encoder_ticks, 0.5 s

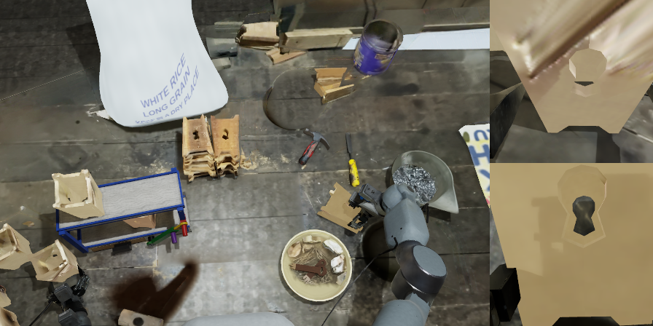R joints -18 54 -38 22 15 -4 -52, 517 -444 43, 15 21 -97, 81 -58 0, 85. L joints 78 -69 -42 -51 -33 -27 4, 359 595 60, 83 44 -34, 47 -88 0, 96. Camera 68 -4 1494, 43 -3 -90, -5 -100 1
1846,2665,1620,2299,2222,2001,1458,85,2938,1266,1575,1472,1672,1744,2094,96

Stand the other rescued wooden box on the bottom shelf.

1846,2665,1620,2299,2222,2001,1458,61,2895,1273,1580,1527,1670,1736,2110,50
